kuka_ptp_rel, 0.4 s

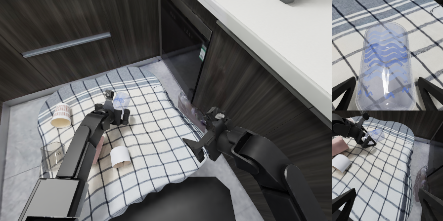R joints 14 16 15 -126 -19 22 54, 391 -71 198, 58 58 -58, 71 -71 0, 99. L joints 2 -13 -4 82 12 -11 -38, 556 238 30, 69 -15 -71, -22 -98 0, 97. Torso joints 160. Base. Camera 218 26 615, 50 -1 -87, -1 -100 0

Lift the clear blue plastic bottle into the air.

L: PTP_REL {A1 0.00, A2 0.23, A3 0.00, A4 -0.10, A5 -0.05, A6 0.01, A7 0.09}
L: GRIP(77.8)
